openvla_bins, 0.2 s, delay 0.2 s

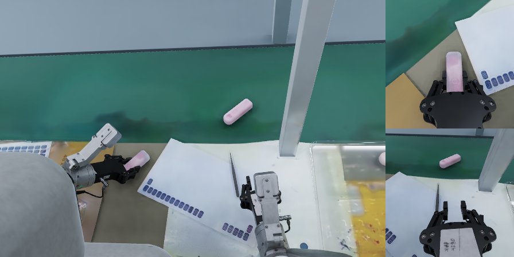R 146 124 808, -4 -57 82, 99 -16 -6, 25. L -165 98 929, 60 -7 80, 68 56 -46, 29. Camera 830, -13 -53 -84

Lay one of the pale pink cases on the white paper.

128 128 128 128 128 128 96 128 128 128 128 128 128 52
